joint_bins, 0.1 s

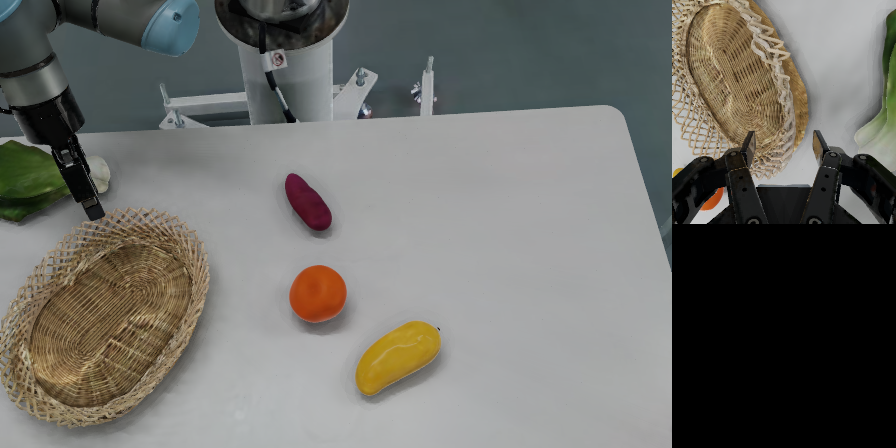R joints 91 -103 -127 -20 109 46, 525 -37 94, 30 34 -89, -59 -67 -45, 60. Camera 855 461 973, -43 -18 -89, -39 92 0

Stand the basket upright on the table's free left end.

128 128 128 128 128 128 174
